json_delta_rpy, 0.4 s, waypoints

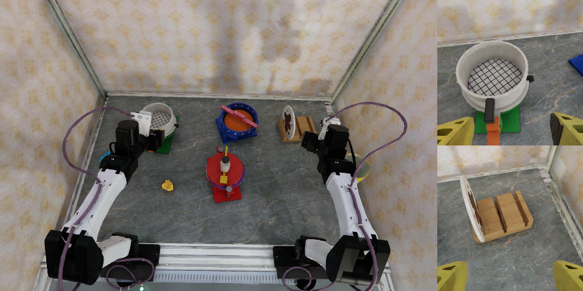R 382 -361 218, 80 -16 -58, -20 -98 0, 61. L 392 244 226, 83 -13 -54, -15 -99 0, 58. Camera -108 11 995, 50 -1 -87, 1 -100 2

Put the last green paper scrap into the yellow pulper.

{"right": {"position": {"x": 12.5, "y": 12.3, "z": 14.4}, "rotation": {"roll": -0.6, "pitch": -4.1, "yaw": 4.8}}, "left": {"position": {"x": -0.2, "y": 0.3, "z": 0.0}, "rotation": {"roll": 0.0, "pitch": 0.4, "yaw": -0.3}, "grip": 0.65}}
